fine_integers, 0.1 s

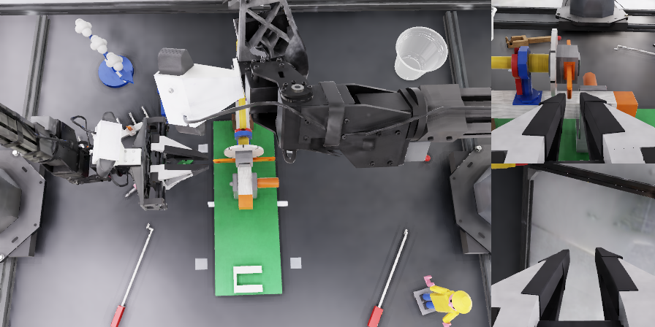R 155 -23 339, 81 14 -58, 56 16 82, 19. L 52 74 106, 2 -100 -2, -100 -2 2, 11. Camera -156 -7 800, 29 1 -96, -1 -100 -1
15473,-2302,33878,14604,18381,9053,1917,5238,7365,10621,12519,-11954,11995,1146

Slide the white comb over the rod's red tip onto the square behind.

15490,-2324,33859,14610,18383,9040,1986,5382,8287,10903,12464,-12016,12102,1262
